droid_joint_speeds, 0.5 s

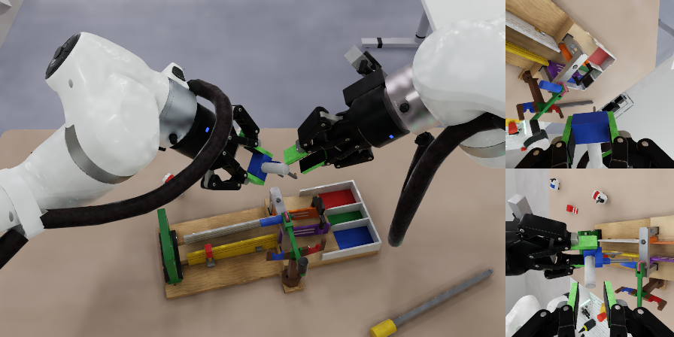R joints 16 -12 10 -125 56 125 -6, 451 -31 266, 2 74 -68, 10 -67 -73, 34. L joints -30 -8 0 -126 -50 136 -55, 478 29 215, 10 -68 -73, 85 -33 42, 41. Camera -13 47 836, 62 -1 -79, -2 -100 0

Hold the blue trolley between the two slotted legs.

[0.03, 0.07, 0.04, 0.00, 0.04, 0.10, -0.02, 0.61, 0.00, 0.00, 0.00, 0.00, 0.00, 0.00, 0.00, 0.99]
